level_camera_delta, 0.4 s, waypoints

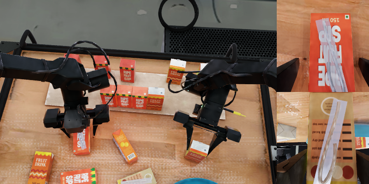R 177 774 181, -30 49 -82, 94 0 -34, 51. L -167 823 243, 5 86 -50, -100 0 -10, 72. Camera 848, 1 91 42, 100 -1 0

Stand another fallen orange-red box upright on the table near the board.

R500500501500500501525 L500506497500500500458
